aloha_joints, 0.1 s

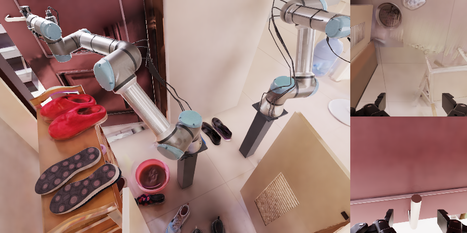R joints -59 -45 50 -180 -96 -84, -779 -888 1068, -90 -41 -11, 14 -4 -99, 70. L joints 72 -126 112 -104 -82 -16, 381 358 989, 48 -1 -88, -1 100 -1, 88. Camera 516 -635 1522, -58 28 -76, 43 90 0
[1.254, -2.193, 1.952, -1.816, -1.433, -0.286, 1.00, -1.038, -0.778, 0.879, -3.135, -1.681, -1.465, 0.80]

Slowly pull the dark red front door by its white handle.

[1.254, -2.193, 1.952, -1.816, -1.433, -0.286, 1.00, -1.045, -0.640, 0.644, -3.038, -1.674, -1.466, 0.50]
